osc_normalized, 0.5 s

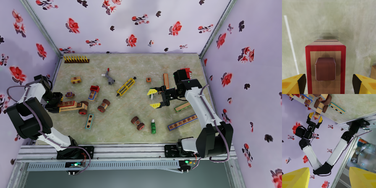R 220 -115 236, -6 92 -38, -86 -24 -44, 48. L 269 438 56, 3 2 -100, 100 0 3, 57. Camera -121 -44 912, 48 -3 -88, -2 -100 2

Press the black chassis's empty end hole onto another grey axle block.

[0.000, 0.000, 0.000, 0.000, 0.000, 0.000, -0.03, 0.000, 0.000, -0.006, 0.006, -0.006, 0.003, -0.23]
